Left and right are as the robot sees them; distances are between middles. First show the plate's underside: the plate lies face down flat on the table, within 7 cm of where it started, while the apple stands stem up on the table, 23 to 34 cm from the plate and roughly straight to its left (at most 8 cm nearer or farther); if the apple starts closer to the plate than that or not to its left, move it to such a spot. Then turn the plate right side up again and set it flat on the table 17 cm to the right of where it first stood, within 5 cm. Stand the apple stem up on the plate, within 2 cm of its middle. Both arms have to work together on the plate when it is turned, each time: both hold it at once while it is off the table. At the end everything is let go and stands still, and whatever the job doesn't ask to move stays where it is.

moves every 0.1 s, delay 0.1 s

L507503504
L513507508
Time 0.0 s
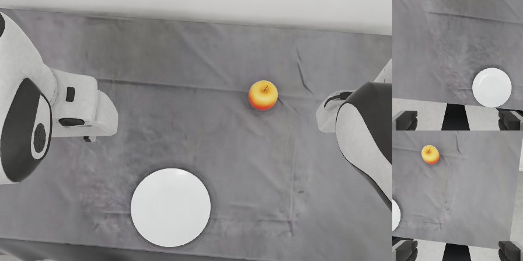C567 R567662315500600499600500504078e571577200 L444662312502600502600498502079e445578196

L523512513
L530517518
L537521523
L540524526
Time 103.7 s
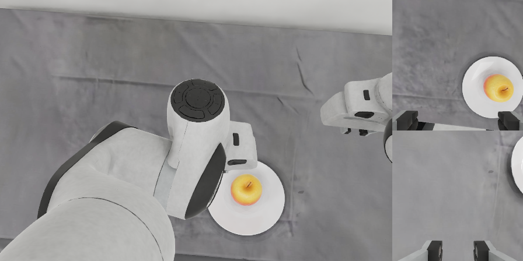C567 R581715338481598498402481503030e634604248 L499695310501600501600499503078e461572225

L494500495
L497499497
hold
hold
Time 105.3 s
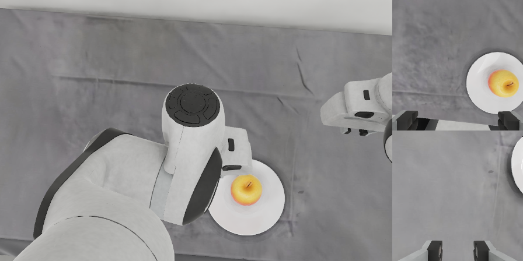C567 R581715338481598498402481503030e634604248 L497695308500600500600500502078e461572222

hold
hold
L501500502
L501500502
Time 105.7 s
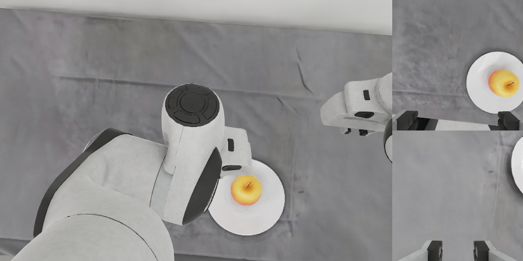C567 R581715338481598498402481503030e634604248 L497696307500600500600500502078e461572222

L501500502
hold
hold
hold
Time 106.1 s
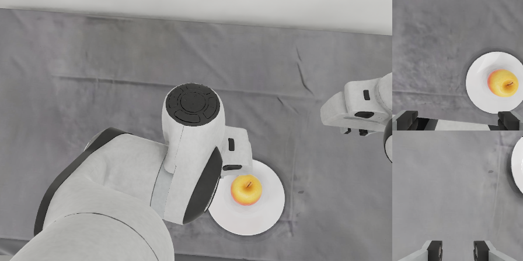C567 R581715338481598498402481503030e634604248 L497696308500600499600500502078e461572223

hold
hold
hold
hold
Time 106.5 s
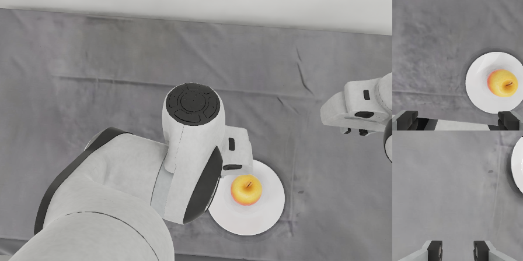C567 R581715338481598498402481503030e634604248 L497696308500600499600500502078e461572223

done
